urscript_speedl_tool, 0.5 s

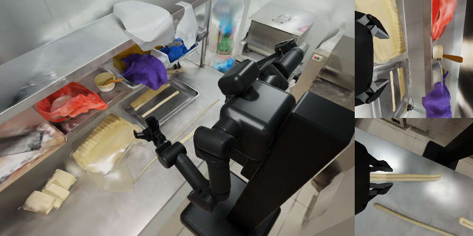R 366 1152 1060, -6 99 -16, -95 0 32, 35. L -200 984 753, -60 27 75, 78 0 62, 107. Camera 1171, 0 78 63, 100 0 0

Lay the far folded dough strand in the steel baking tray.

speedl(in_tool([0.000, 0.001, 0.004, 0.00, 0.00, 0.01]), a=5) # right
rq_move(212) # right
speedl(in_tool([0.000, 0.000, 0.000, 0.00, 0.00, 0.00]), a=5) # left
rq_move(0) # left
